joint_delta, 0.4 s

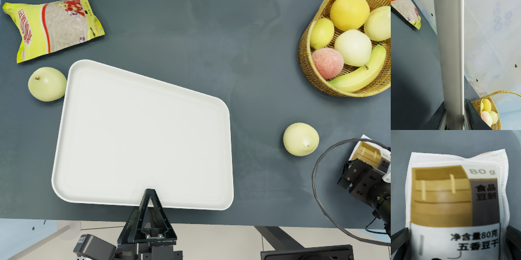R joints -33 63 31 -33 0 0, 201 -360 58, 35 -23 -91, -55 -84 0, 90. L joints -70 45 37 -29 -63 -92, 211 91 244, 96 -3 -27, 21 -55 81, 16. Camera 270 20 703, 9 -2 -100, -7 -100 2

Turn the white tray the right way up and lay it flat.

R500500500500500500495 L504500505501505511484
